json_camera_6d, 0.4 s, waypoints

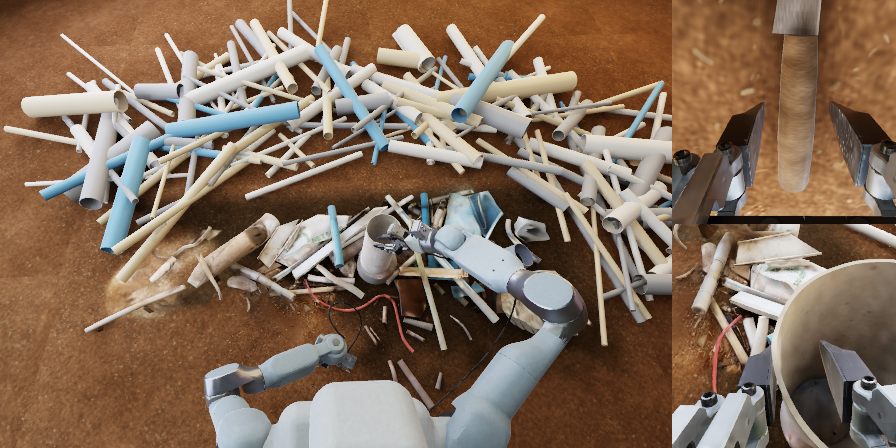R 148 65 1308, -66 5 75, 39 -82 41, 29. L -33 537 1472, -8 42 91, -43 80 -41, 42. Camera 1576, 1 -45 -89
{"right": {"position": [0.148, 0.065, 1.308], "rotation": [-0.635, -0.566, -0.525, 0.393, -0.822, 0.411], "gripper": 0.029}, "left": {"position": [-0.033, 0.537, 1.472], "rotation": [0.899, 0.423, -0.117, -0.432, 0.804, -0.408], "gripper": 0.042}}

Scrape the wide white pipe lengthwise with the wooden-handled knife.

{"right": {"position": [0.146, 0.067, 1.305], "rotation": [-0.635, -0.567, -0.524, 0.394, -0.822, 0.412], "gripper": 0.036}, "left": {"position": [-0.033, 0.537, 1.472], "rotation": [0.899, 0.423, -0.117, -0.432, 0.804, -0.409], "gripper": 0.049}}
